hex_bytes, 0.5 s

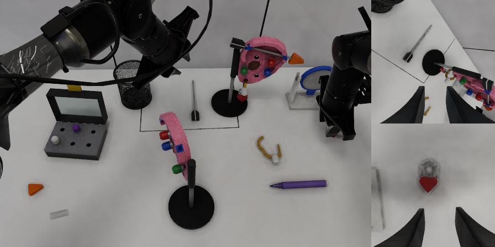R 322 569 442, 13 99 3, 4 2 -100, 35. L -19 401 469, 31 81 49, 61 -57 56, 24. Camera 623, -1 78 62, 100 1 0

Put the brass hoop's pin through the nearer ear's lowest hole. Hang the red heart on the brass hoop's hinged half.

8A378489B7BD8F2878A5E53A9528AB80E8C2AD3C44
